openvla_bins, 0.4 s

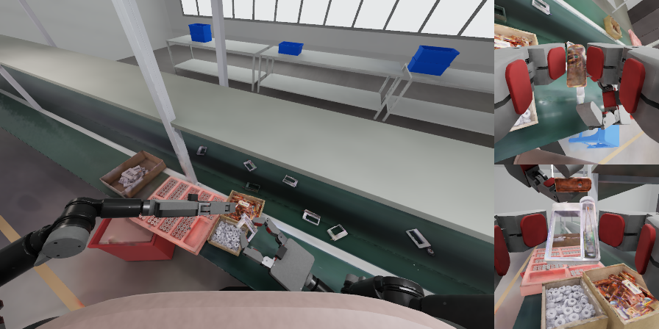R -3 245 651, -78 -56 29, 61 -55 57, 33. L -61 163 637, 81 13 56, 58 -9 -81, 22. Base. Camera 879, 1 -69 -73

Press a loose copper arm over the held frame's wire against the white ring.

127 127 129 128 128 128 57 132 130 127 128 129 127 51 128 128 128
